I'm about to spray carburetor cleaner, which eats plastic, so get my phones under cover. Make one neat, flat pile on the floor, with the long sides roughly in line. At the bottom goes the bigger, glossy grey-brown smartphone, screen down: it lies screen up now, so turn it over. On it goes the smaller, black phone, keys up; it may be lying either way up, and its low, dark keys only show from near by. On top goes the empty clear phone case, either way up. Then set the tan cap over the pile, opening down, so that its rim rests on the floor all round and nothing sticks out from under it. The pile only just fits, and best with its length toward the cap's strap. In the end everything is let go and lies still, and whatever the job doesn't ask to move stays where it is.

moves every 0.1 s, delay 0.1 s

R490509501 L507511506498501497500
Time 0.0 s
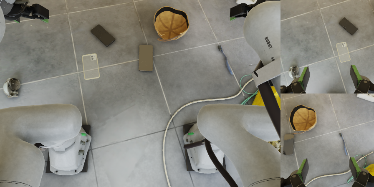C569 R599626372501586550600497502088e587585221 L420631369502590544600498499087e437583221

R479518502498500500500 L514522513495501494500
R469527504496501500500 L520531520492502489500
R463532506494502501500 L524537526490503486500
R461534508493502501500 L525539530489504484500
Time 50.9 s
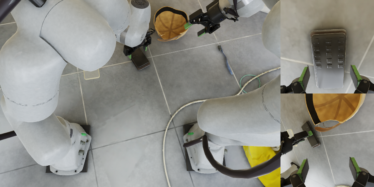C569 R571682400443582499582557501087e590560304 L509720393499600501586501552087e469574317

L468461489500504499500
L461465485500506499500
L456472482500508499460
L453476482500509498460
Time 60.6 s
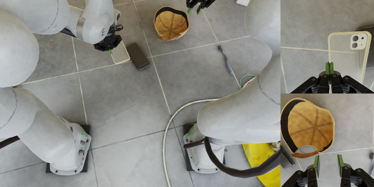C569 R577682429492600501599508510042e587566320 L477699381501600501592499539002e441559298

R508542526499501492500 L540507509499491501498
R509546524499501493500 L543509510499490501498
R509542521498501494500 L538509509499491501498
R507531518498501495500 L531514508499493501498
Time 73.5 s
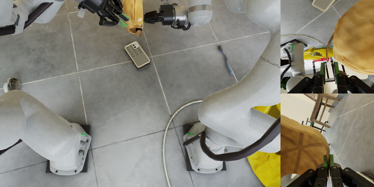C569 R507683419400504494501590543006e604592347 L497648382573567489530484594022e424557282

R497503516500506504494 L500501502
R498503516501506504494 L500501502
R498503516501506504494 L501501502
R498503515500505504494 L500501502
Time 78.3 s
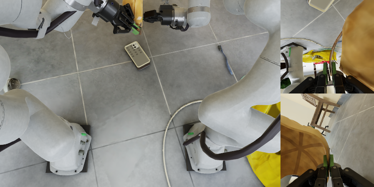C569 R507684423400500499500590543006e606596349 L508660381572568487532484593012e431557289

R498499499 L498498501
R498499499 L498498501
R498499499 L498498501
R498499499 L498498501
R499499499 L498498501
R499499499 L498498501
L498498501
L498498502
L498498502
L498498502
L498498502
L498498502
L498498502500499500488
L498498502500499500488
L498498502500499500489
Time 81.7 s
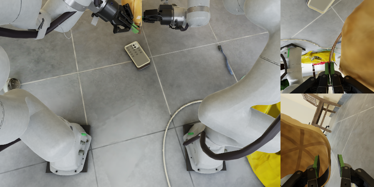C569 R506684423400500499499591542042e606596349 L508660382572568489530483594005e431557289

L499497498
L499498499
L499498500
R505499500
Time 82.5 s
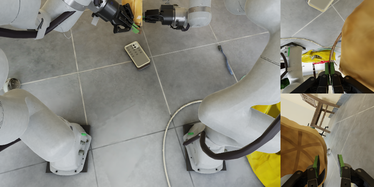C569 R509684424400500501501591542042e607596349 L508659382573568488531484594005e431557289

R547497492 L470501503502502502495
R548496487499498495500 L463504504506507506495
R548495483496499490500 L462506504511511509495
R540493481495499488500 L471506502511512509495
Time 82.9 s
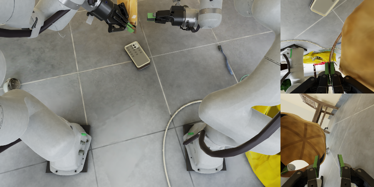C569 R524686424400502503503591541042e611594346 L500660383570570488534482592005e429557288

R538491478494500484540 L477508502513515511495
R538491475492501479540 L478511502516517513495
R540493473490502476540 L478513505518519515495
R543493472490503474533 L478514508520519516495
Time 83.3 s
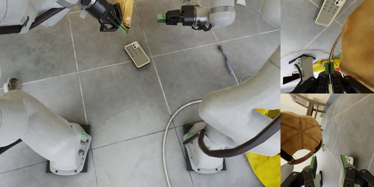C569 R534685421401515504515592535060e611586339 L494661383562577488546477586005e428557286

R544493471490503473521 L479515508520519517495
R544493470490504473509 L479516508520519516495
R543493470490504474500 L478517507520519516495
R541493470490504474500 L478517507521520516495
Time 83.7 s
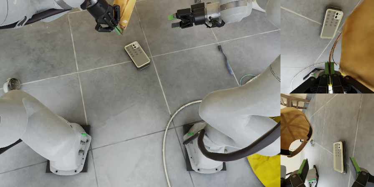C569 R547685415408539505539589525087e605573328 L488665384548588492564472571005e428557285

R538493472490504475500 L478517507521520516495
R536493473490504475500 L478517507520520516495
R532493476490505475500 L479517507520520516495
R530493477490505475500 L479517507520521516495
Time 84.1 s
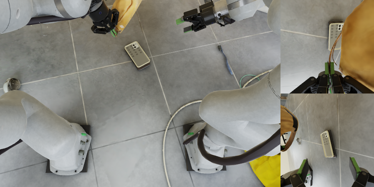C569 R559685408421561504561578513087e598565317 L482671386533594501580472554005e428557283

R530492476490504475500 L480518508520521516495
R532491475491504476500 L481518507520521516495
R524491482494503483500 L482517507520521516495
R514492488497502490500 L482517507519521516495
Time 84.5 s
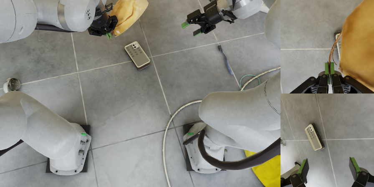C569 R568684402438578500578562503087e592561308 L477677388519597514591477533005e429557281

R507494493499501495500 L483517507519521515495
R504496496 L484517507519521515495
R503496498 L485518507518521515495
R503495499 L487520507518520516495
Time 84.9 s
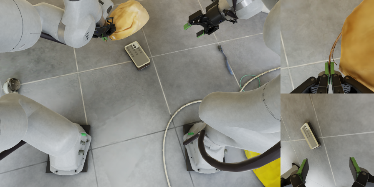C569 R570684400441581500581559500087e590560305 L471682389508595530599488512005e431557280

R502495500 L490521507517520515495
R501495500 L493524508516519515495
R500496500 L496527508515519513495
R500497500 L498528509515520513495e516504550
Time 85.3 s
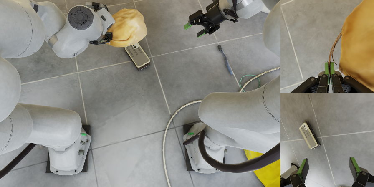C569 R571683400443582500582557500087e590560304 L465686390498588547600505494005e437557281

L499530512516522514495e506505554
L499532515518525515495e500505555
L498536517517524513495e496506558
L496537519515522512495e494507558
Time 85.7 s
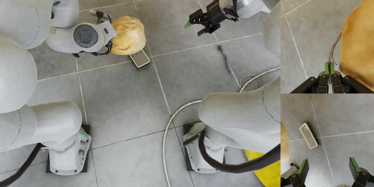C569 R571682400443582500582557501087e590560303 L463690388494583555597517485005e441557285

L499536522513519508495e494508557
L505534522511516505495e494508554
L512531519507513502495e495509549
L515527513502510500495
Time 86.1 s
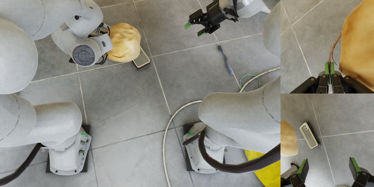C569 R571682400443582500582557500087e590560303 L458697391493575566592530476005e440558293

L514523509500507500495
L511519507499506500495
L510518506500505500495
L511516504499505500495
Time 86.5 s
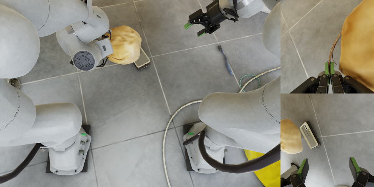C569 R571682400443582500582557500087e590560303 L459701393494573568591532473005e439559299

L511514504499504499495
L512513503498504499495
L512511503498504499495
L513511503498504499495
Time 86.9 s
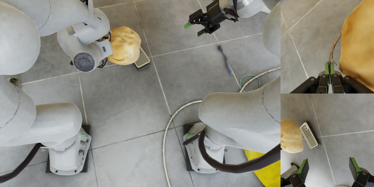C569 R571682400443582500582557500087e590560303 L458702393494572569590533473005e439559301

L513511503498504499495
L511510502498503499495
L507509502
L503505501
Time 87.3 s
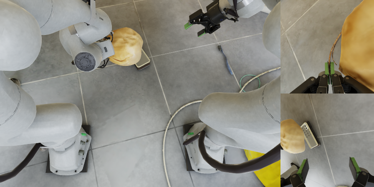C569 R571682400443582500582557500087e590560303 L461704393497573568590532470005e439560304

hold
hold
L499496500
L499496499
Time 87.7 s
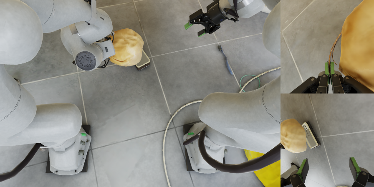C569 R571682400443582500582557500087e590560303 L462706394497574567590531469004e438561306

L499496499
L499496499
L499496499
L499496499
L499496499
L499496499
L499496499
L499497499
L499498498
L500499497
L500500497
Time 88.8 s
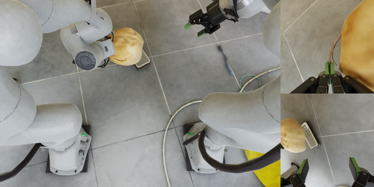C569 R571683400443582499582557500087e590560304 L461705394497573568590532470004e439561305

L500501497
hold
L512503499
L524505499501500499496
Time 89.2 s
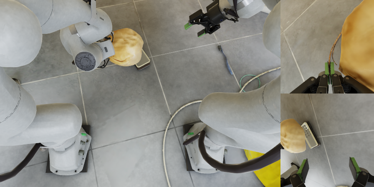C569 R571683400443582499582557500087e590560304 L461705393497574568590532469004e439561305

L533507499
L538510499
L535515499
L530519500
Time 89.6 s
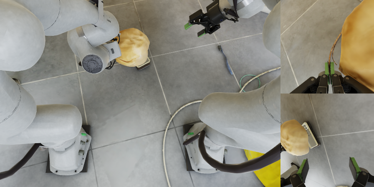C569 R571683400443582499582557500087e590560304 L470704393499572570590531469004e441561304

L520523501497499501496
L513526503496499501496
L507526504496499501496
L505526506496498501496
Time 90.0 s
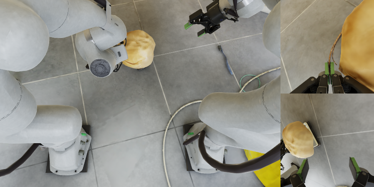C569 R571682400443582500582557500087e590560304 L476706391500571570590531469004e442561306

L505528506497498501496
L505529506497499501496
L506530506497499501496
L507531505497499500496
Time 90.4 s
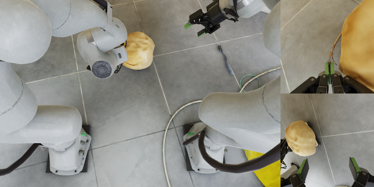C569 R571682400443582500582557500087e590560304 L476709392498571570590532470004e442563310

L507526506
L507525505
L507523506
L507520506
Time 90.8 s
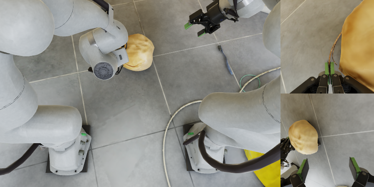C569 R571682400443582500582557500087e590560304 L476713392497572570590532470004e442564315

L507520505
L507520505
L506520505
L506521505
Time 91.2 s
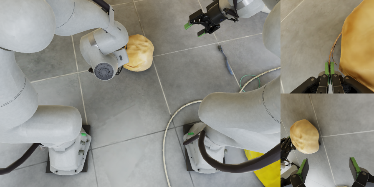C569 R571683400443582500582557500087e590560304 L476715392497572570590532470004e442566317

L506521505
L506521505
L506519505
L506518505
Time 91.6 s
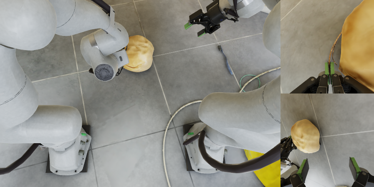C569 R571683400443582500582557500087e590560304 L476717392497572570590532470004e442566318

L506516504
L506515504
L505515504
L505515504
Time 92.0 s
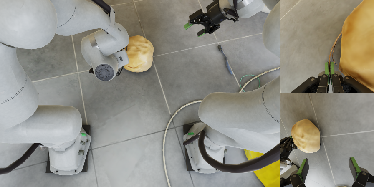C569 R571683400443582500582557500087e590560304 L476717392498572570590532470004e442567320

L505515503
L504513501
L502510500
L500505499
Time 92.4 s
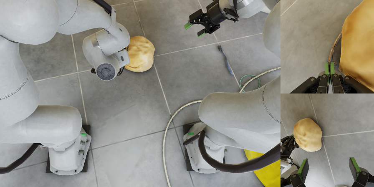C569 R571683400443582500582557500087e590560304 L477720393498573569590531470004e442569322

hold
L498498499
L498498499
L498498499
L498498499
L498498499
L498498499
L498498499
L498498499
L498498499
L498498499500501501514
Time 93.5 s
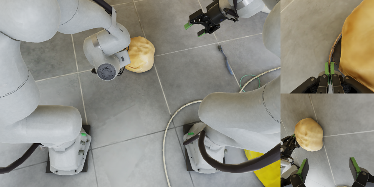C569 R571683400443582500582557500087e590560304 L478721393498573568590530470004e442570324

L498498499500500501506
L498498499500500500506
L498498499
L498498499
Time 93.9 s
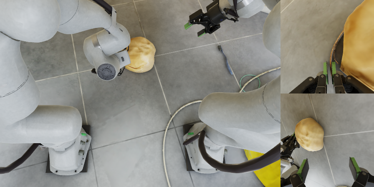C569 R571683400443582500582557500087e590560304 L478721393498573568590531470010e442570324

L498498499
L498498499
L498498499
L499498499
L500498500
L500498500
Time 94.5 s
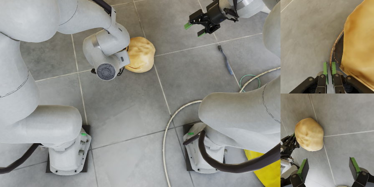C569 R571683400443582500582557500087e590560304 L477721393498573568590531470010e442569324

L501497498
L501496496
L502493493
L502490491
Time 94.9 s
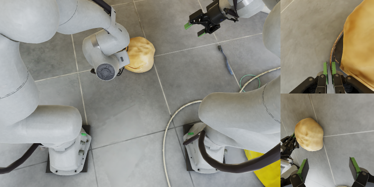C569 R571683400443582500582557500087e590560304 L477721392498573568590531469010e442569323

L503485487
L503482484
L503476481
L502472479
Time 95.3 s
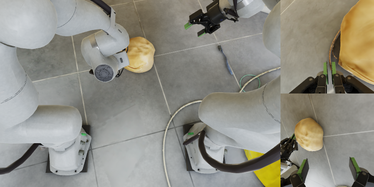C569 R571683400443582500582557500087e590560304 L477718389499574568589531467010e442566318

L502460478501497500540
L501450479501497500540
L501439484502498500540
L501431490503499501540
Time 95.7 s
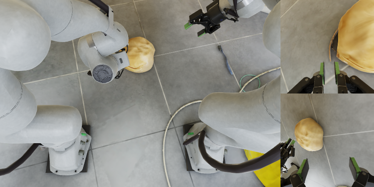C569 R571683400443582500582557500087e590560304 L478708383499575566590529468029e443561304

L501446495503499501540
L500465498503499501540
L498485500502498500529
L499498500500498500517
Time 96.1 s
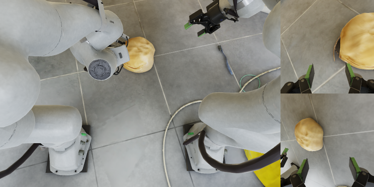C569 R571683400443582500582557500087e590560304 L478693381499573569589531468076e443557284

L501503501499498500505
L503503503
L504502503
L503502503
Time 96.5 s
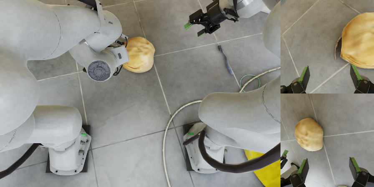C569 R571683400443582500582557500087e590560304 L477693380498573569590531469087e444557282

L503502503
L503502503
L503502503
L503502503
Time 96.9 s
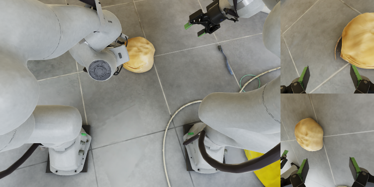C569 R571683400443582500582557500087e590560304 L477692380498573569590531469087e444557282

L503502502
L503502501
L502501500
hold
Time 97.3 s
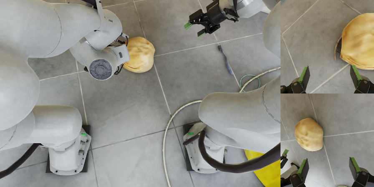C569 R571683400443582500582557500087e590560304 L478693381498573568590531469087e443557283

hold
hold
hold
hold
